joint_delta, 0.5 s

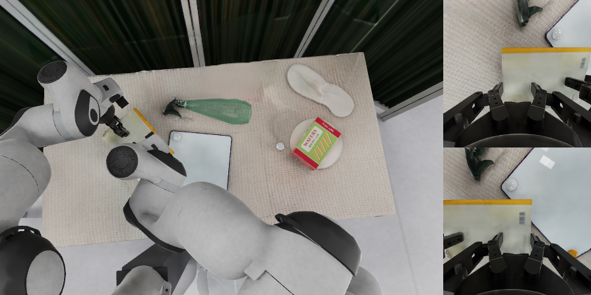R joints 39 23 8 -123 -14 153 68, 411 188 81, 13 7 -99, -81 -57 -14, 56. L joints 21 22 -16 -121 0 133 16, 538 281 86, -14 -11 -98, -81 -56 18, 57. Camera 278 -36 985, 17 -2 -98, -9 -100 0

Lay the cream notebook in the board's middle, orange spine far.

R367425572370559592251499 L465441481389427560355499
